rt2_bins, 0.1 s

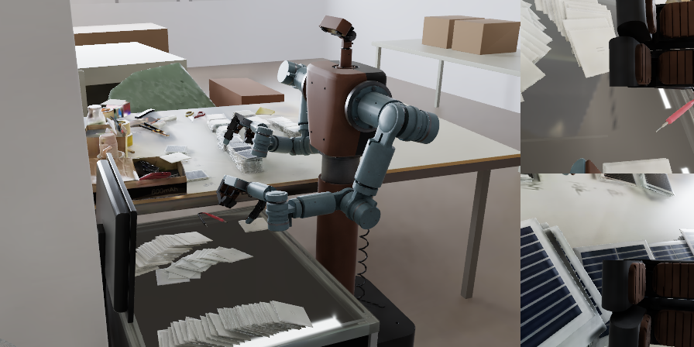R 280 -425 156, 56 -2 -83, 47 83 29, 145, tips -79 -43 124, -125 -204 91, -100 -217 86, -14 -81 62, 5 -92 53. L 425 92 66, 35 15 -92, 45 -89 3, 113, tips -78 58 117, -104 185 107, -79 195 104, -12 83 61, 8 92 53. Camera 942 1738 838, -32 -88 -34, -94 34 0

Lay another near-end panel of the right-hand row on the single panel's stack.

0 128 128 128 128 128 128 2 128 128 128 128 128 128 128 128 128 128 128 128 128 128 128 133 129 128 129 126 131 53 128 128 128 128 128 128 128 128 128 128 128 128 128 128 128
